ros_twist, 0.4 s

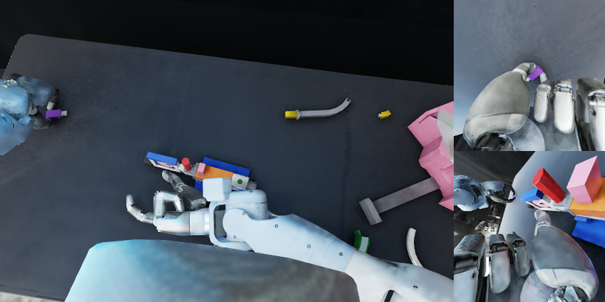R 373 154 54, 74 67 -8, 64 -74 -21, 73, tips -63 -51 200, -62 -135 201, -27 -76 98, -7 -80 92, 11 -87 83. L 540 417 10, -4 26 -97, 98 19 1, 19, tips -45 82 195, -45 111 195, -22 76 100, -3 78 94, 16 85 83. Camera 201 -15 773, 33 2 -94, 5 -100 0

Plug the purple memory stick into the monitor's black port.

right_twist: {linear: {x: 0.000, y: 0.000, z: 0.000}, angular: {x: 0.00, y: 0.00, z: 0.00}}
right_gripper: {position: 0.075}
right_thumb: {thumb_x: 0.000, thumb_y: 0.000, thumb_z: 0.000}
right_index: {index_x: 0.000, index_y: 0.000, index_z: 0.000}
right_middle: {middle_x: 0.000, middle_y: 0.000, middle_z: 0.000}
right_ring: {ring_x: 0.000, ring_y: 0.000, ring_z: 0.000}
right_little: {little_x: 0.000, little_y: 0.000, little_z: 0.000}
left_twist: {linear: {x: 0.000, y: 0.000, z: 0.011}, angular: {x: 0.00, y: 0.00, z: 0.00}}
left_gripper: {position: 0.000}
left_thumb: {thumb_x: 0.003, thumb_y: 0.006, thumb_z: -0.003}
left_index: {index_x: 0.002, index_y: -0.005, index_z: -0.002}
left_middle: {middle_x: 0.000, middle_y: 0.000, middle_z: 0.000}
left_ring: {ring_x: 0.000, ring_y: 0.000, ring_z: 0.000}
left_little: {little_x: 0.000, little_y: 0.000, little_z: 0.000}
